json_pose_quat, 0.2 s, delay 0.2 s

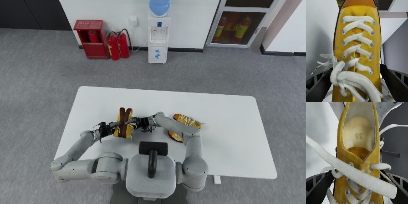R 360 204 133, -24 97 -1, 2 1 100, 75. L 360 239 134, 48 -88 -2, 2 -1 100, 77. Camera -144 -1 1321, 52 2 -86, 6 -100 2
{"right": {"position": [0.360, 0.204, 0.133], "rotation": [0.095, 0.078, -0.705, -0.699], "gripper": 0.075}, "left": {"position": [0.360, 0.239, 0.134], "rotation": [0.680, 0.691, 0.181, 0.168], "gripper": 0.077}}

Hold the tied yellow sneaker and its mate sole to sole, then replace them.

{"right": {"position": [0.360, 0.198, 0.134], "rotation": [0.094, 0.062, -0.715, -0.690], "gripper": 0.034}, "left": {"position": [0.364, 0.254, 0.133], "rotation": [0.672, 0.703, 0.158, 0.169], "gripper": 0.036}}
